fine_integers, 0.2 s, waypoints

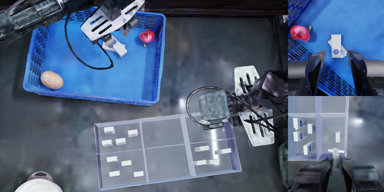R 108 -216 131, -2 14 -99, 99 13 0, 8. L 315 35 78, -1 0 -100, -65 76 0, 39. Camera 1 0 729, 24 -4 -97, -1 -100 4
10803,-21593,13132,-20047,-22772,-1359,754,31516,3523,7753,10952,-29378,22,3857

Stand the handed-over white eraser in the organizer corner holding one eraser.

10790,-21603,12288,-20089,-22727,-1347,0,31603,3599,7196,10978,-29376,52,4012
